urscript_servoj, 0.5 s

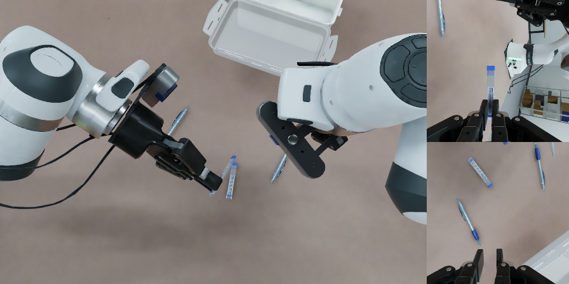R joints 53 -3 -6 -149 -32 162 -54, 353 -154 154, 36 13 -92, 69 63 36, 21. L joints 23 49 -75 -136 -58 159 45, 233 -7 164, -44 -80 -40, -22 -34 91, 10. Camera 0 -3 799, 43 -1 -90, 0 -100 1
servoj([0.9315, -0.0602, -0.1041, -2.5921, -0.5616, 2.8354, -0.9467]) # right
rq_move(195) # right
servoj([0.3979, 0.8517, -1.3155, -2.3774, -1.0130, 2.7710, 0.7895]) # left
rq_move(227) # left

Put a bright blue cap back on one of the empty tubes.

servoj([0.8268, -0.1585, -0.0897, -2.6643, -0.6905, 2.6725, -0.6489]) # right
rq_move(196) # right
servoj([0.3810, 0.5568, -1.2496, -2.3959, -0.8695, 2.6995, 0.5598]) # left
rq_move(231) # left
